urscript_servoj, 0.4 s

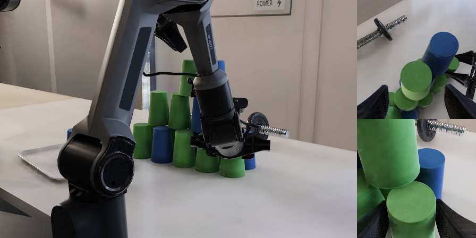R joints -2 116 -38 -40 -52 14, 429 -214 60, 78 45 -44, 50 -87 0, 49. L joints -42 114 -121 0 59 -4, 413 -62 286, 51 -39 -77, -61 -79 0, 59. Camera -298 -728 321, 71 67 -21, 68 -73 0
servoj([-0.0402, 2.0318, -0.6701, -0.6983, -0.9062, 0.2530]) # right
rq_move(130) # right
servoj([-0.7355, 1.9968, -2.1151, 0.0034, 1.0312, -0.0746]) # left
rq_move(104) # left

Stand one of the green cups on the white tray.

rq_move(141) # right
servoj([-0.7346, 2.0801, -2.1215, 0.0008, 0.9497, -0.0692]) # left
rq_move(102) # left
